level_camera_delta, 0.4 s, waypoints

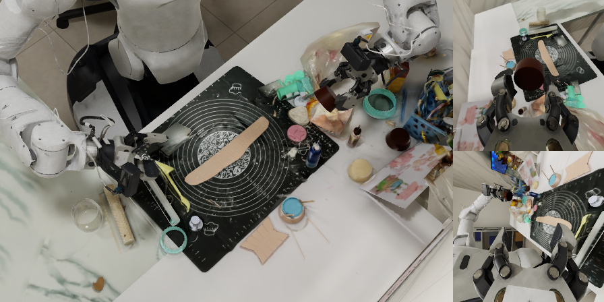R -146 1168 579, 93 35 12, -27 87 -42, 91. L 253 1185 747, -78 42 -47, -46 12 88, 58. Camera 1424, 0 89 45, 100 0 0

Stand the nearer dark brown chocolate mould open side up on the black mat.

R600490544539491477499 L405478459481491546459
